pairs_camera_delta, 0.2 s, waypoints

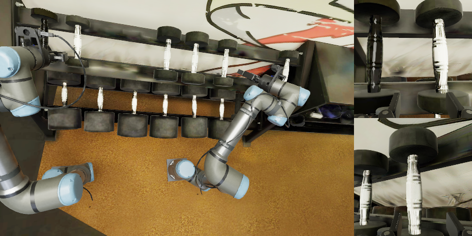R 336 -237 1016, -70 -49 52, 61 -2 79, 57. L -490 -261 788, -9 -40 91, 99 8 13, 59. Camera 1530, 24 -27 -93

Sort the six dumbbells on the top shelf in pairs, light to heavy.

R: position x=-27 y=-20 z=+7 rotation rx=+0.3 ry=-5.6 rz=-0.8 grip=+1 | L: position x=-33 y=+49 z=-32 rotation rx=-0.5 ry=+1.7 rz=-0.1 grip=-1
